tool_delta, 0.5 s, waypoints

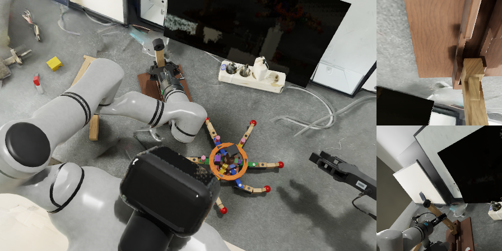R 290 725 219, -65 38 66, 68 67 29, 42. L -83 899 567, -25 51 83, -96 -2 -28, 22. Camera 1013, 0 93 38, 100 0 0

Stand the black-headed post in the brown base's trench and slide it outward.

R500500500500500500501 L507501508501500499478
